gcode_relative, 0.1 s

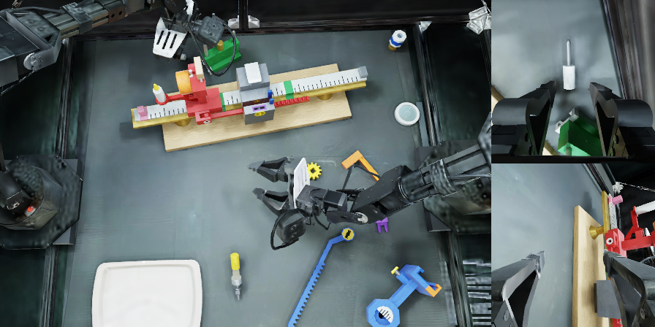R 16 -12 95, 34 86 -37, 58 12 81, 62. L 357 155 35, 1 -4 -100, 94 -33 2, 35. Camera -171 13 885, 27 -1 -96, -3 -100 0

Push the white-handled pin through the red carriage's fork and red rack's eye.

T1 G91 G1 X0.0 Y0.0 Z0.0 A0.0 B0.0 C0.0 S62.8
T2 G91 G1 X0.4 Y-0.6 Z-2.5 A0.0 B0.0 C0.0 S34.5
